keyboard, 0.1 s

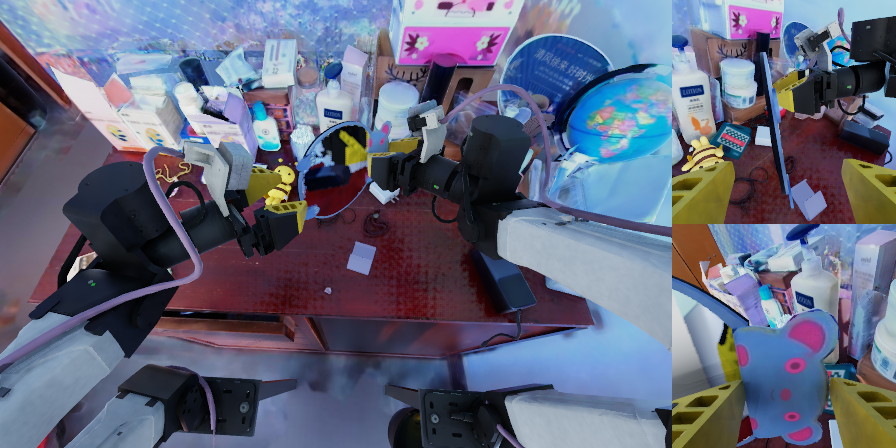R 77 385 344, -70 26 66, 71 24 66, 55. L -76 332 225, 81 18 56, 58 -21 -78, 70. Camera 556, -2 88 47, 100 2 0

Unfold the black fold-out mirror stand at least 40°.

R> x41 L> d2 f1 w2
